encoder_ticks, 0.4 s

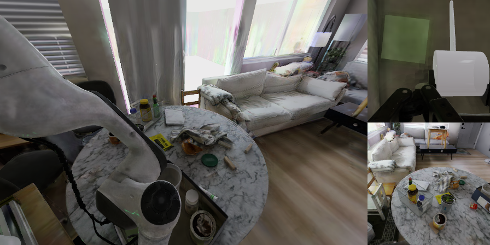R joints -21 25 -25 -132 39 140 23, 338 -326 20, 5 27 -96, 98 -21 0, 48. Camera 240 -518 606, 67 47 -57, 58 -82 0
1808,2331,1759,549,2491,3639,2311,48

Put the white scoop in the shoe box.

1808,2333,1759,551,2491,3639,2311,70
